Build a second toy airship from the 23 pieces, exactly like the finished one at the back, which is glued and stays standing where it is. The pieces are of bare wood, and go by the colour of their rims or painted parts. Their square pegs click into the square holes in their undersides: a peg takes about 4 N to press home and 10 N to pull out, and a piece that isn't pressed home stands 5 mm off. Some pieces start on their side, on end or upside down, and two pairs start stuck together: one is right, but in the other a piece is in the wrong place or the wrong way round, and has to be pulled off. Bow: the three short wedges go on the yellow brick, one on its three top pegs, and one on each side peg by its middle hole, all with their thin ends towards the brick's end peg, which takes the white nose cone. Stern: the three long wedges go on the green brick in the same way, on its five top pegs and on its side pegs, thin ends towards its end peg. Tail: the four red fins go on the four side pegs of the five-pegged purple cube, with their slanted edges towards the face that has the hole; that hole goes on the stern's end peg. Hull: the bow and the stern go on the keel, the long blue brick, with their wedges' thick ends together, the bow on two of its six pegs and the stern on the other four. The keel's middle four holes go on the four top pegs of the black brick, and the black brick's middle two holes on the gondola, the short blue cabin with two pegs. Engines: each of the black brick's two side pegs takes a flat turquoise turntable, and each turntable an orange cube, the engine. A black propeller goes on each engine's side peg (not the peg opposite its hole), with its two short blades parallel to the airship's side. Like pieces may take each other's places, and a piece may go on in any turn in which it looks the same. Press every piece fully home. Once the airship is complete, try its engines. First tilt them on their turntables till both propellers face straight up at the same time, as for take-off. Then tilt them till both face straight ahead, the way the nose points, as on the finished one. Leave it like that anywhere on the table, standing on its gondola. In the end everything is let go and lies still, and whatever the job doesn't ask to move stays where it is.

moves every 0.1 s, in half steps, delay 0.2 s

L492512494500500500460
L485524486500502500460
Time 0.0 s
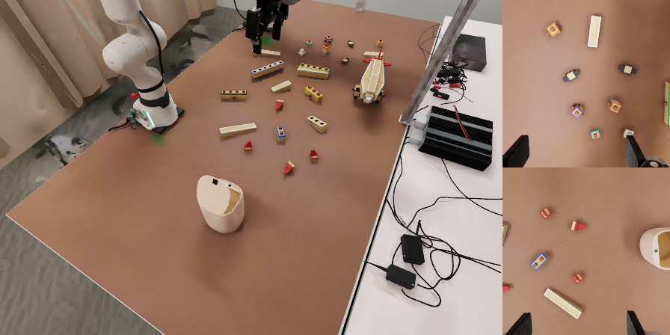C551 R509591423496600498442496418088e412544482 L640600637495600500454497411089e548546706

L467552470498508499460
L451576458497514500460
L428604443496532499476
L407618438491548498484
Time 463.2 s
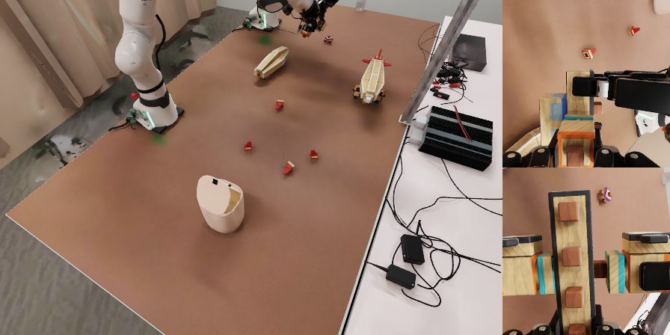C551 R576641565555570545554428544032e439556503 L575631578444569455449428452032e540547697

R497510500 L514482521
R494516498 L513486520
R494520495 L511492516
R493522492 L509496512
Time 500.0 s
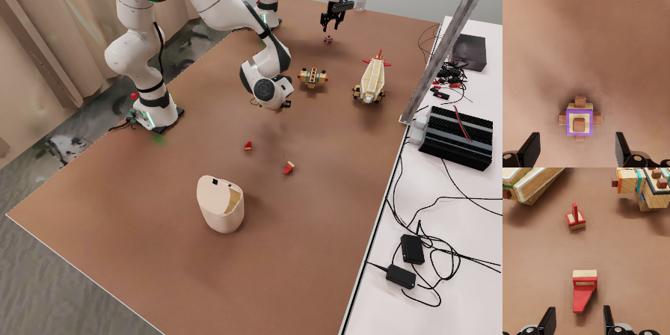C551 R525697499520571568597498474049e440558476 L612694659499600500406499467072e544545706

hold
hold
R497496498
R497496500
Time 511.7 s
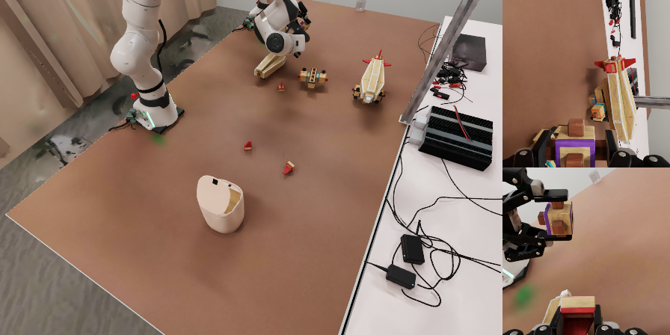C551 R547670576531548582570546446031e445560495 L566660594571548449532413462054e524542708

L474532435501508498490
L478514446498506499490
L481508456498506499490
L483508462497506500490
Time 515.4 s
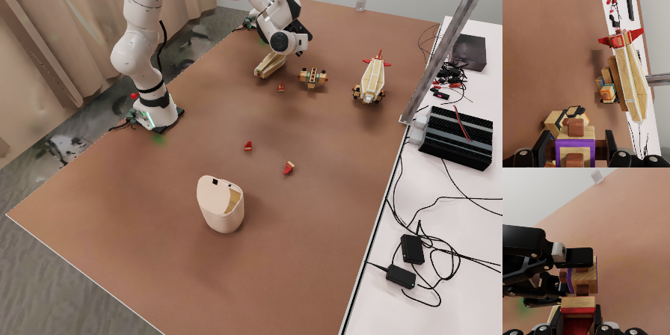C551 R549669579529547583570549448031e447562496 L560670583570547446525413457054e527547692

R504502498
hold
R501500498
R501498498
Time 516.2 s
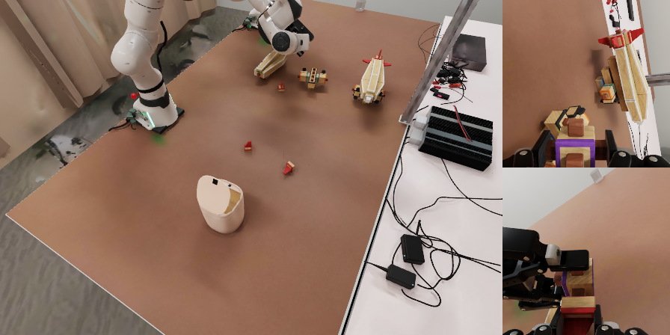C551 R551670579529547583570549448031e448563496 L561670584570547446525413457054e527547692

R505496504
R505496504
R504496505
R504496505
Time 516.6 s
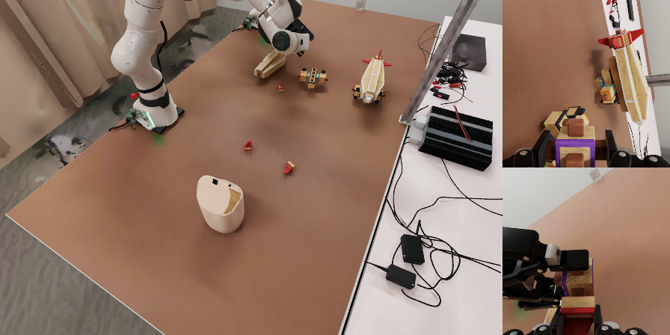C551 R551670579529548583570549447031e448563496 L561670584570547446525413457054e527547692

R502496504
R502496504
R502496504 L497500498
R503498502 L497500498
R502498501 L494500498
R502498501 L494500498
R502498501 L494500498
L494500498
L494500498
L494500498
L494500498
R495500494 L494500498
R487502488 L494500498
R480502477 L495500496
R471502468504500501490 L497500498
R471502468
R471500466
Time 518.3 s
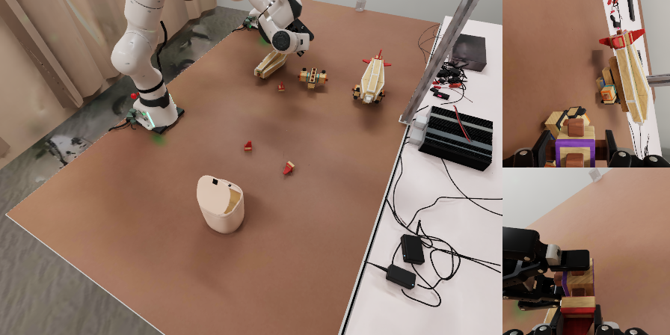C551 R551670579529548583570549447031e449563496 L561670584570547446526413457054e528546692

R475498474 L506496499
R477496480 L510498500
R478496486 L512498501
R482496491 L512498501
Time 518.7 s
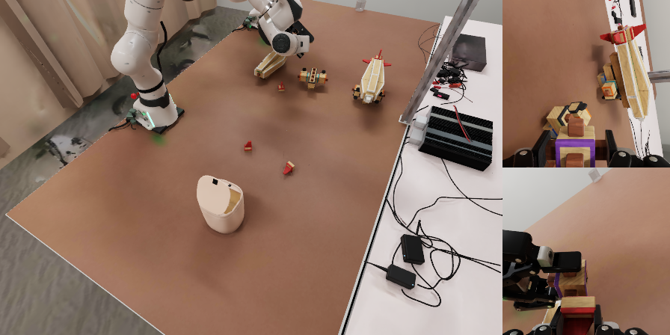C551 R551671578529547583569550448031e449563495 L559670583569548445526414457054e527546692

R485494494 L512498501
R487494498 L510500503
R488494499 L509502504
R488496499 L508504503
R488496499 L505504504
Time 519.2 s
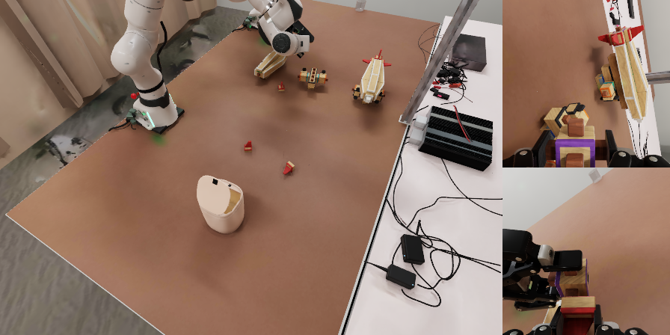C551 R551670578529547583569550448031e449563496 L560669583569547445525413457054e527546692

R490498500 L502506504
R491498498 L500506503
R491500498 L499506502
R491500498 L498506503
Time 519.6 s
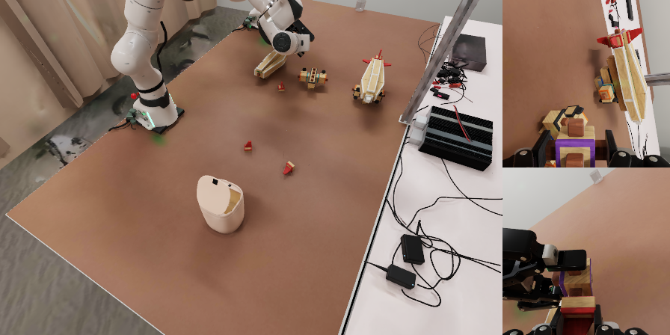C551 R551670579529547583569550448031e449563496 L561669583570547446525413457054e527546692

R491500498 L496506502
R493500500 L496506502
R493500500 L497506500
R494500498 L497504500
R496500499 L497504500
R496500499
R497502498
R497502498
hold
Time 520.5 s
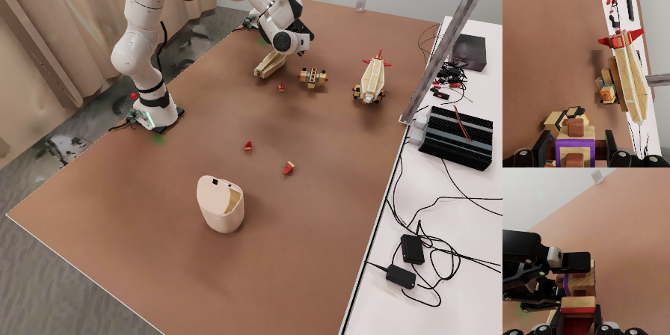C551 R551669580529547584570550448031e449563496 L561670583570547446525413457054e527547692

R498500499
hold
R500500500
hold
R503500502
R505500504
R505500504
R505500504
R503500502
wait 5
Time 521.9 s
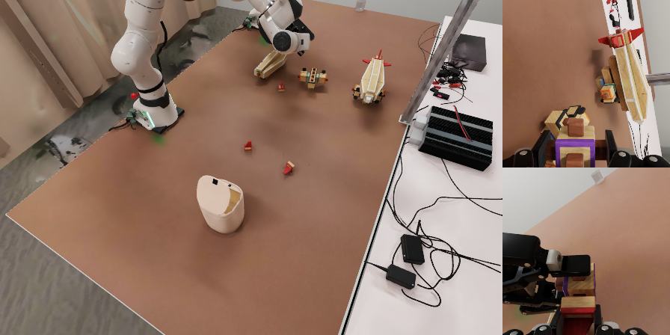C551 R551669580529547584570550448031e449563496 L560670583570547446525413457054e527547692

hold
R510496507
R516494515
R526490522503498500490
R531486528504496498490
R536482535505492496490 L494498495
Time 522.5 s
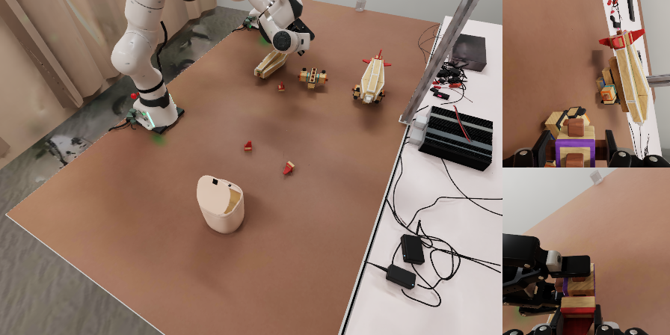C551 R552669581529547583569550448031e449564496 L561670584570547447525413457054e528547692

R540478540505490496490 L488498493
R542472544506490495490 L483496490
R545468546508490496490 L475494486
R538466543508492496490 L470494483500508500490
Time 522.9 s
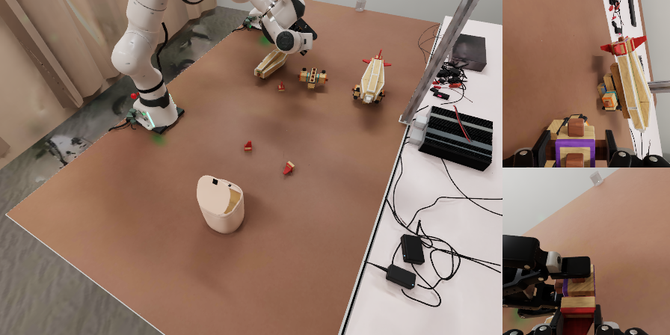C551 R555670582529546584570549448031e451566497 L564671585571547448526414457054e528547692

R531466538508492496490 L464492478499508502490
R525466534508494496490 L459492474499510502490
R520464530507494498490 L456490472499512502490
R500472513504498501490 L454490471499512502490
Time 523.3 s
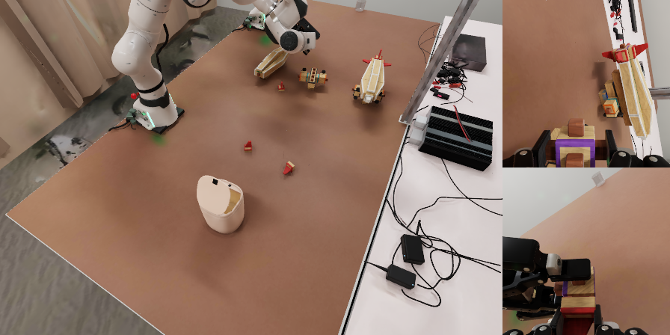C551 R558671584528546584571549450031e454568497 L566671587573547450527414457054e528547692

R480480497503500502490 L454490471499512502490
R462486481499504504490 L454490471499512502490
R444494468497506508490 L454490471497512500490
R442494461495506506490 L460488473498510499490
R444496455494506505490 L469486474497508498490
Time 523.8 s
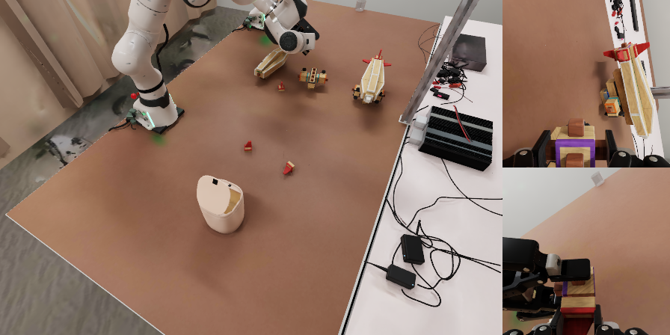C551 R557671584528546584570550449031e453568497 L565672587572548450527414457054e528547692

R456496459495504504490 L481486478497506498490
R468498466 L494488485
R484498481498500499490 L502490491
R498496493500498497490 L505492496
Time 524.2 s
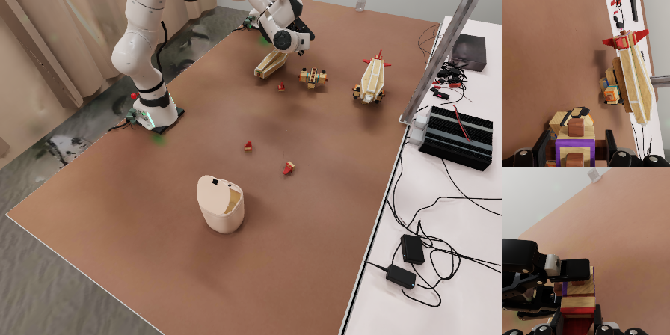C551 R552670581529548583568551447031e449564497 L560671584570548447526414457054e528547692

R499496494 L506494499
R499496494 L506494499
R499496494 L506494499
R499498494 L506494499
R499498494 L506494499
R499498494 L504496498
R496498495 L503496500
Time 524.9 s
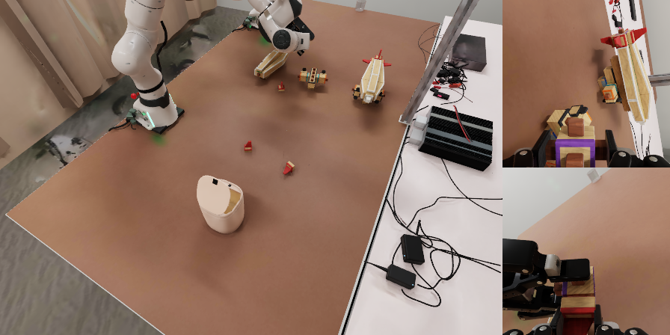C551 R552670581529548583568551447031e449563497 L560671584570548447526414457054e527547691

R495500496
R495500496
R495500496
R495502496
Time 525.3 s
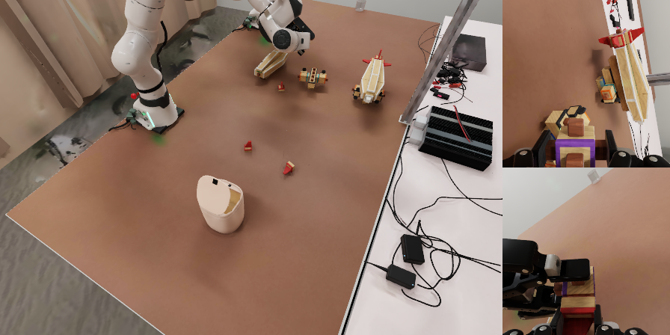C551 R552669581530548583568550447031e449563497 L560670583570547446525413457054e527547691

R494502498
R494502498
R494502498
R494502498
R505498506504498498490
R514494515509498494490
R525490524512498494490
R536488535512496494490 L501502506
R548484543510492490490 L501504506
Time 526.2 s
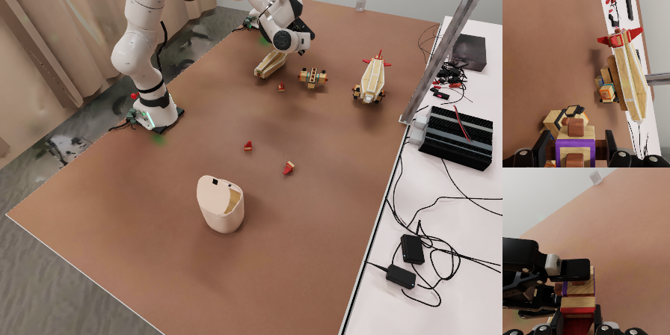C551 R552669580529547583570550448031e449563496 L560670583570547446525413457054e527547692

R558480553509488484490 L499504504
R563474560511490496490 L494502501
R566468565512492507490 L487502498
R557468560516500509490 L480502493
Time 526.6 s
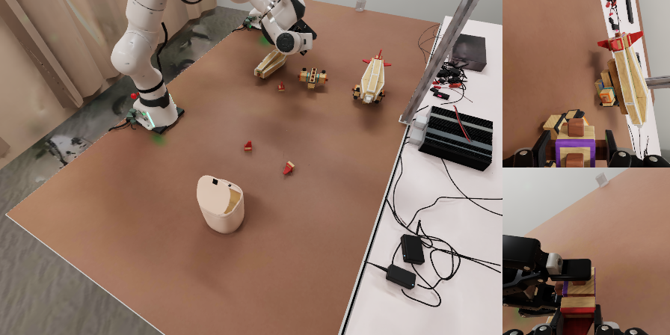C551 R554669581528545585573548451031e451565496 L562670584571546447525413457054e528547692

R547470558518510509490 L476504489
R542472554517510498490 L468504486500506503490
R537472550517508488490 L465504484500506503490
R538470549508502483490 L463502482499508504490
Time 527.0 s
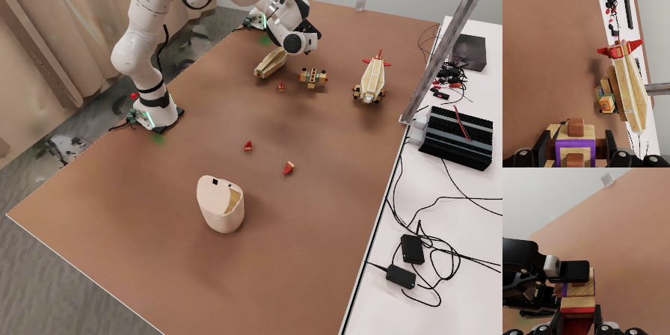C551 R557669583525543587573551454031e454569495 L565670586572546448525413457054e528546692

R535470546499496482490 L462502481499508504490
R534468545496498492490 L461502478499508504490
R534468545493502500490 L461502478499508504490
R508480526499508504490 L461504478499508504490
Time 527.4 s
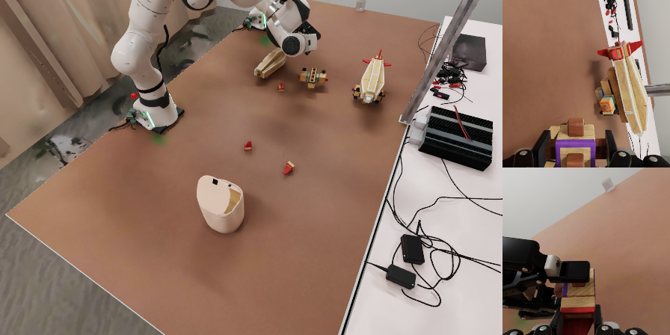C551 R558669583526541587575548455031e454569495 L565670586573546449525413457054e528546692

R485490506502514507490 L460504480499508504490
R466498489501518508490 L458504479499508504490
R448504473497518510490 L461504478499508504490
R450506467494516508490 L472500481499506504490
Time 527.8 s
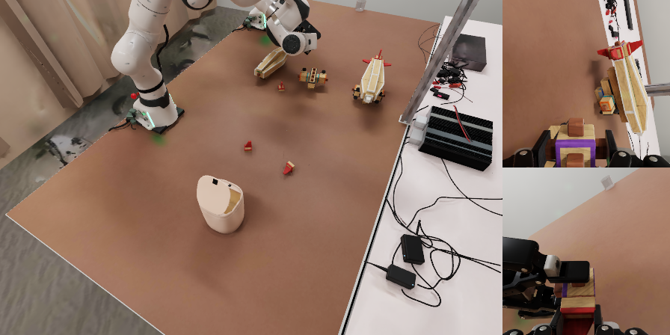C551 R557669583526542587574549454031e454568496 L565670586572546448525413457054e528546693

R456508465492514507490 L486498485
R472508471492512504490 L500500493
R482512477493510502490 L512502501
R497510490494506501490 L518504506
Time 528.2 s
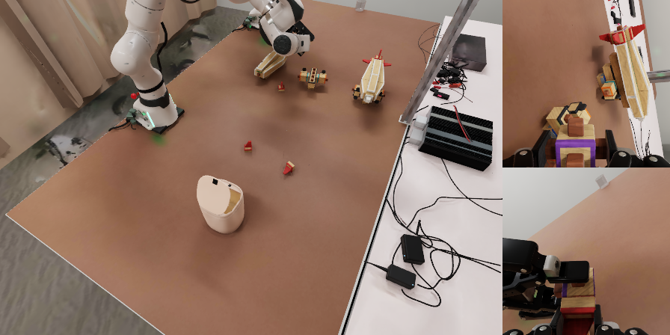C551 R551669581529543585570552450031e450564495 L559670583568548445525414456054e527546693

R509508502497504500490 L520506510
R510510503 L520508510501494498490
R510510503 L520508510
R508510503 L517508510
R508510503 L517508510
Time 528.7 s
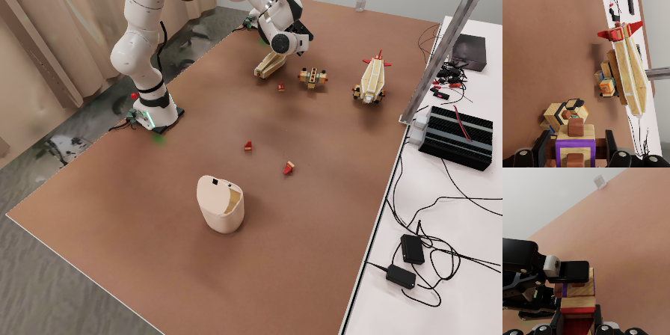C551 R551668580530544585569551449031e448563495 L558669582568547444525413457054e527546692

R506512505 L516510512
R505510504 L514508511
R502510504 L512508511
R500508503 L508506509
